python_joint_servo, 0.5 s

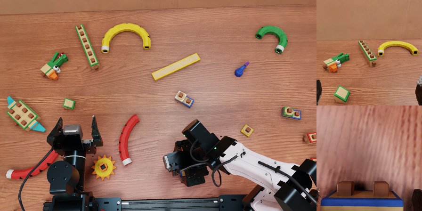R joints 42 82 27 -20 -26 -57, 126 -38 22, -11 49 -87, 98 22 0, 92. L joints 1 2 1 -7 -1 2, 241 258 180, 99 4 -12, 4 -100 -5, 92. Camera 19 24 908, 34 1 -94, -2 -100 -1
right.servo_j([0.735, 1.437, 0.479, -0.341, -0.456, -0.998])
right.gripper.move(0.092)
left.servo_j([0.020, 0.031, 0.022, -0.117, -0.020, 0.042])
left.gripper.move(0.092)

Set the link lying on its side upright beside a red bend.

right.servo_j([0.735, 1.444, 0.471, -0.334, -0.457, -0.990])
right.gripper.move(0.052)
